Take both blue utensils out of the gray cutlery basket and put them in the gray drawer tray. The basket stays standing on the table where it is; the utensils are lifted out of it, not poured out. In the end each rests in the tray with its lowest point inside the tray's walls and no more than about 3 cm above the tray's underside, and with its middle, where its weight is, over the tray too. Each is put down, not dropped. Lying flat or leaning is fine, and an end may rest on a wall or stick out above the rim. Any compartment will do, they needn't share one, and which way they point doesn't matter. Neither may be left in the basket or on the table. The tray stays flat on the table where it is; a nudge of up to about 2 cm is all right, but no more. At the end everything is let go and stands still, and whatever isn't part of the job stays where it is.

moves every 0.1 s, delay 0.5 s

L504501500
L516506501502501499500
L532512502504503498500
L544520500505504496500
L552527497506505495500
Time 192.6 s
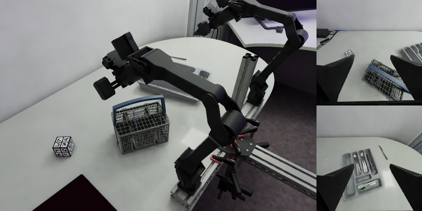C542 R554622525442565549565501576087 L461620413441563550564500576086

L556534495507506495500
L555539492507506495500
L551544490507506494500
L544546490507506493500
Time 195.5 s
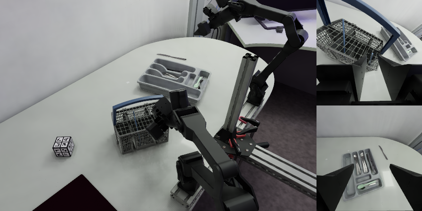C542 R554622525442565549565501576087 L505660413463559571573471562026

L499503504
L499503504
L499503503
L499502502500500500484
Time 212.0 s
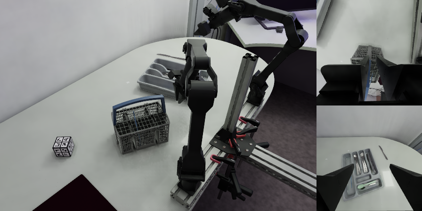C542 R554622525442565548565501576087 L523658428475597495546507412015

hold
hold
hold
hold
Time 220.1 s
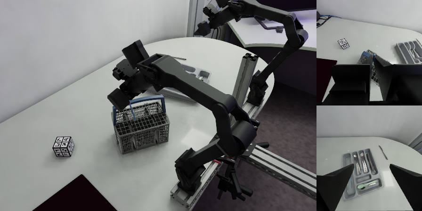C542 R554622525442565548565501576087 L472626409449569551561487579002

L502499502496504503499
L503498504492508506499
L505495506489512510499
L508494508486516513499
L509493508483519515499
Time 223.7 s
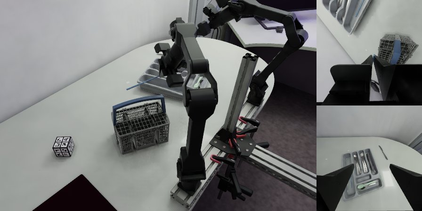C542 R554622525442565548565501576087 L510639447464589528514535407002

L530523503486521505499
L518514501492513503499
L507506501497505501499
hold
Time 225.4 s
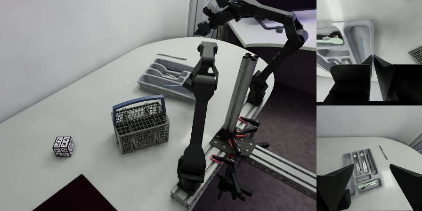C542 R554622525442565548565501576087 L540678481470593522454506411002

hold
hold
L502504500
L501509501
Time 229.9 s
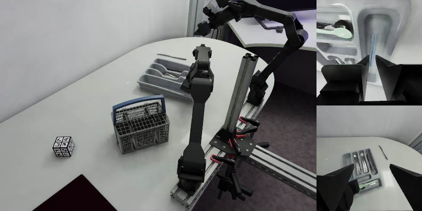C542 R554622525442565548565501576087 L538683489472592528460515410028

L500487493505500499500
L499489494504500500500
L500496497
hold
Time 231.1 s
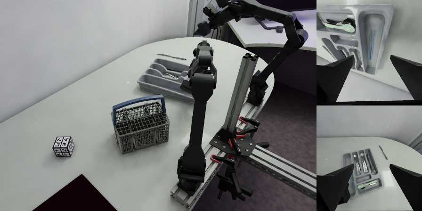C542 R554622525442565548565501576087 L538674484473588540459527413086

hold
hold
hold
hold
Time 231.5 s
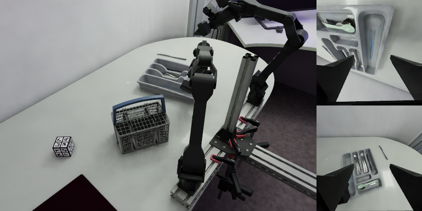C542 R554622525442565548565501576087 L538674484473588539459527413086

done
